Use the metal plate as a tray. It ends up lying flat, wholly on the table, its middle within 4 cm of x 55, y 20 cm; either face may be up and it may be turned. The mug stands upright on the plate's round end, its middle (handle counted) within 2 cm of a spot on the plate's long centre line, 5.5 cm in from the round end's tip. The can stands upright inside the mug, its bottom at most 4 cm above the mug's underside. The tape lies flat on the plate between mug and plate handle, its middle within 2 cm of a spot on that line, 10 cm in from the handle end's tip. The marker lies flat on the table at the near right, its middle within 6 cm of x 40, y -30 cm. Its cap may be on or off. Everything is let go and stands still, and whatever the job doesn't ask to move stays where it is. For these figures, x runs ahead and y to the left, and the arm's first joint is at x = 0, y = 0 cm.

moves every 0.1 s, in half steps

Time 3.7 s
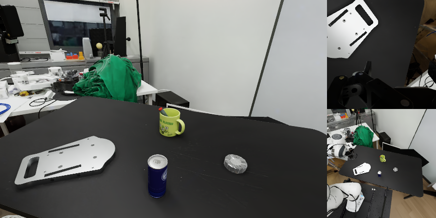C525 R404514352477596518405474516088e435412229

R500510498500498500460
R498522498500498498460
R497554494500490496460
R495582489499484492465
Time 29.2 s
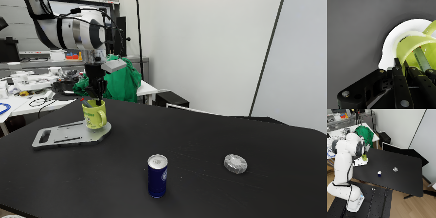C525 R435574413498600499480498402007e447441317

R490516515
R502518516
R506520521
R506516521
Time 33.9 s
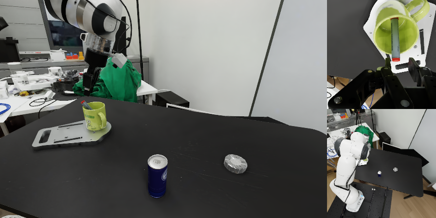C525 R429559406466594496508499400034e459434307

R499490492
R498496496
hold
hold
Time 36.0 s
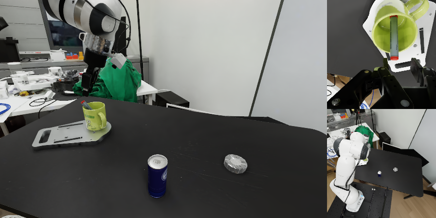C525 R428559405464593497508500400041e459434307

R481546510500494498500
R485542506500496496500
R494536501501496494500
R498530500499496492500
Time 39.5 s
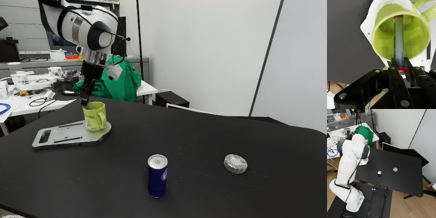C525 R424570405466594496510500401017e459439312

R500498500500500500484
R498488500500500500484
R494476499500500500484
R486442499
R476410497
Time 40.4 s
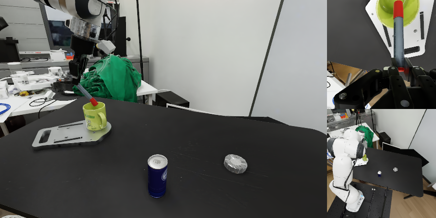C525 R419545405468595496510499400017e453428303

R525380456486516497490
R558412442483522494490
R600458428477530491490
R627490417473536487490
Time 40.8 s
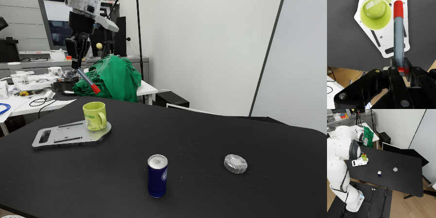C525 R426532399473596492501492400017e449421294

R642520415470542483490
R646536413468546479490
R646550417467548472490
R641556420467550468490
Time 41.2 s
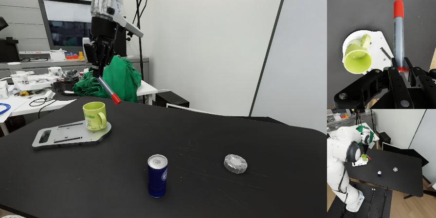C525 R452537384482596481472476407017e451419290

R639562424468552464490
R636568428468554460490
R636576434470554459490
R633586438470554459490
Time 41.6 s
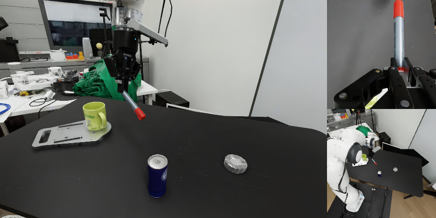C525 R475545371495595469442472424017e454420291

R633592442472552457490
R633598444474550457490
R632602450478546457490
R633604456480542458490
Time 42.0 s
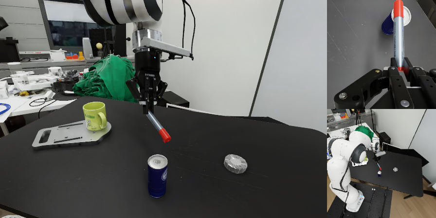C525 R496557358506590457418480446016e459425296

R635608462484538460490
R634614466488534461490
R624612473489526467490
R611610478491520473490
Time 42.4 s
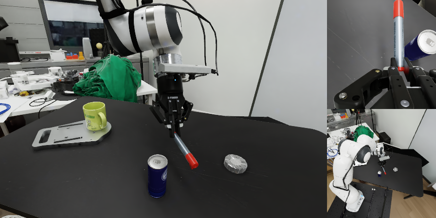C525 R515569348514585449407493463016e465432302

R585600491494514481490
R564590501496508485490
R539596512497502490490
R522604520499500494490
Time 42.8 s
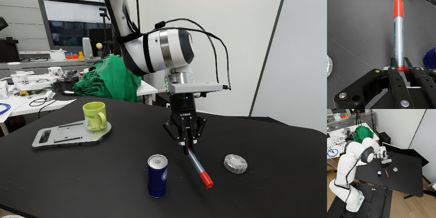C525 R524580344516583446405499470016e469440307

R510606523
R508602521
R508588519
R510574519
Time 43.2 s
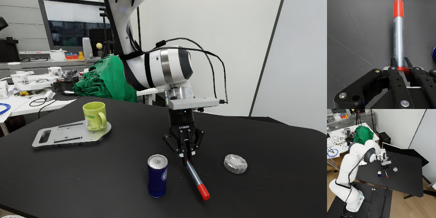C525 R524590345516583446405499470016e471446312

R510560519
R508554519
R508544517
R506538515
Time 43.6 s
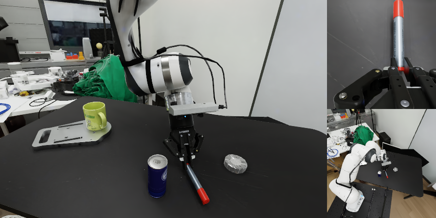C525 R524594345516583446404500470016e472449313

R506534515
R504532515
R504530515
R505530513
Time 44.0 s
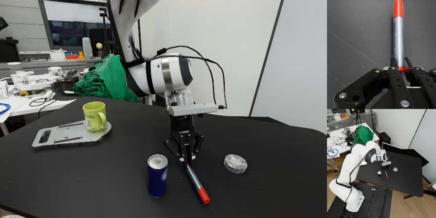C525 R525595346517583446405500470016e472450314

R503528510
R501522508
R502512504
R502502502
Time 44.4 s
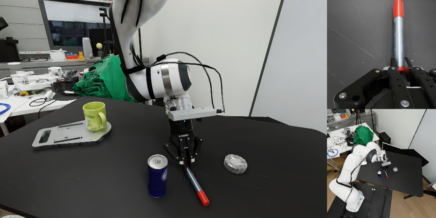C525 R525599347518582446405500469016e473453315

R500496502
R498494500
R498496498
R496496496
R496496496
R496496496
R496496496
R496496496
R496496496
R496496496
R496496496
R496496496
R496496496
R496496498
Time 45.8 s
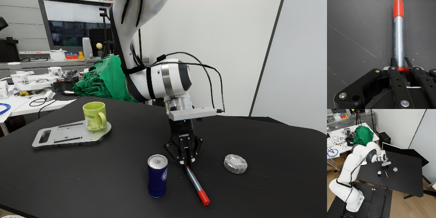C525 R525598347518582446405500468016e473453315

R498496498
R498496500
hold
hold
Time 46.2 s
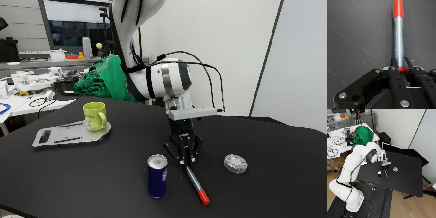C525 R525598347518582446405500469016e473453315

hold
hold
hold
R500500500500500500540
R500500500500500500540
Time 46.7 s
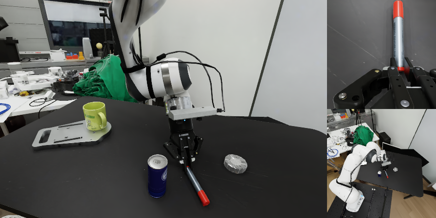C525 R525598347518582446405500469018e473453315

R500500500500500500540
R500500500500500500540
R500488500500500500540
R500478500500500500540
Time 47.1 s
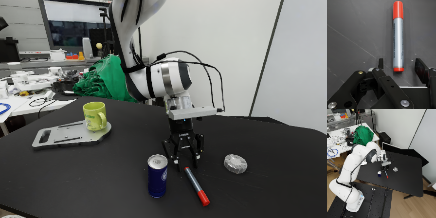C525 R525597347518582446405500469058e473452315

R506450501504506498535
R514424503511512495526
R545410511527532491517
R573406516542552484508
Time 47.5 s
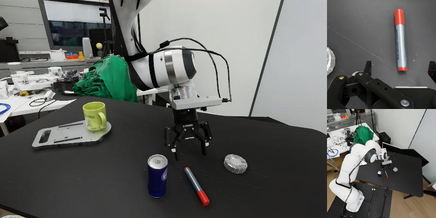C525 R529588349516585451403505477088e473446311

R597424518552568483500
R611446520558578482500
R612472522558584486500
R614492528557586490500
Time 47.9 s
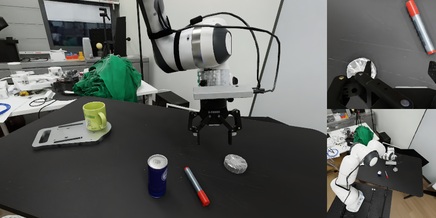C525 R545578351508596472403514519088e477440302

R611512534551582495500
R614524540546578499500
R600546545538564500500
R588568546530552501500
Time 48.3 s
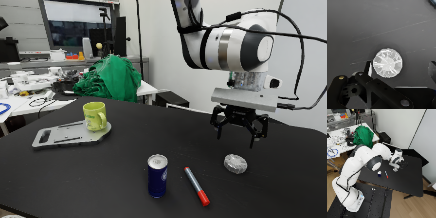C525 R558577353501600491416506553088e484441297

R560574541520534502500
R540572536514522501500
R527554533508512499500
R521536528506506499500
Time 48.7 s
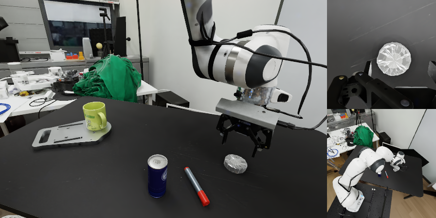C525 R563585355499600498424500565088e490448297

R520524524504504498500
R520516520
R518516516
R517518514
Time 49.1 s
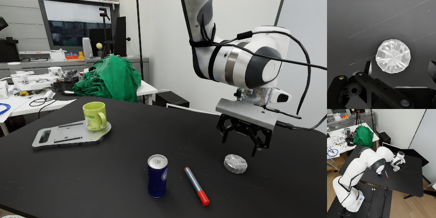C525 R564585356499600499425500566088e490449298

R513520511
R511516509
R508510505
R506502503
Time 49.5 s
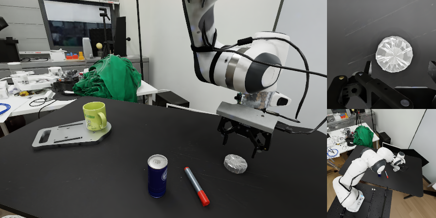C525 R566588358499600500425499566088e491452299

hold
R500494498
R498496498
R496496496
R496496496
R496496496
R496496496
R496496496
R496496496
R496496498
R494496497
R494496497
R494496497
R494498497
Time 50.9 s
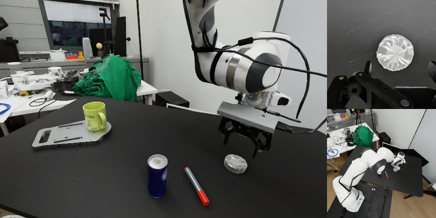C525 R566588358500600500425500567088e491452299

R496498498
R496498498
hold
hold
